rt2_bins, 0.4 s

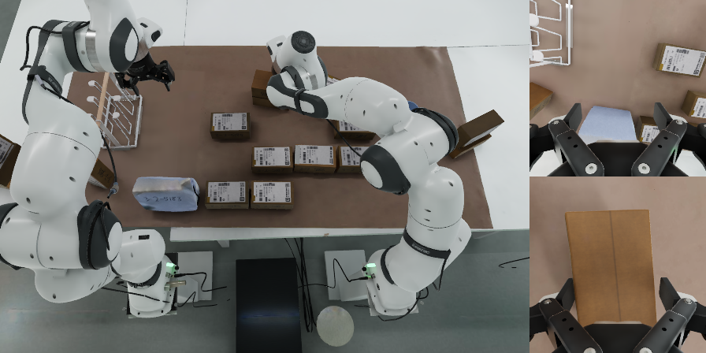R 649 -17 111, 32 22 -92, 92 -30 25, 88. L 460 344 318, -1 0 -100, 16 -99 0, 88. Camera -140 10 1135, 37 1 -93, -1 -100 -1

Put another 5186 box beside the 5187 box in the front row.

0 134 128 123 129 135 131 0 128 128 128 128 128 128 0
